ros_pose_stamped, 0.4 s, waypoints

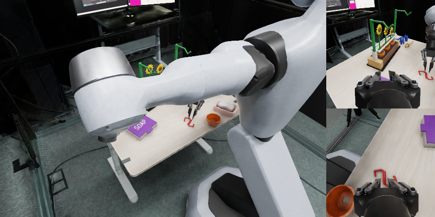R 326 47 30, -25 45 -86, 90 43 -4, 20. L 389 331 212, 59 -62 -52, -72 -69 -1, 22. Camera -252 611 825, 62 -41 -67, -56 -83 -1
right_pose: {position: {x: 0.3264, y: 0.0471, z: 0.0299}, orientation: {x: -0.519, y: -0.812, z: -0.127, w: 0.233}}
right_gripper: {position: 0.0201}
left_pose: {position: {x: 0.3892, y: 0.3311, z: 0.2120}, orientation: {x: 0.800, y: -0.344, z: 0.453, w: 0.192}}
left_gripper: {position: 0.0222}

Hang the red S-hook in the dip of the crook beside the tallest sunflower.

right_pose: {position: {x: 0.3225, y: 0.0540, z: 0.0123}, orientation: {x: -0.519, y: -0.812, z: -0.128, w: 0.233}}
right_gripper: {position: 0.0192}
left_pose: {position: {x: 0.3895, y: 0.3310, z: 0.2121}, orientation: {x: 0.800, y: -0.344, z: 0.453, w: 0.192}}
left_gripper: {position: 0.0230}
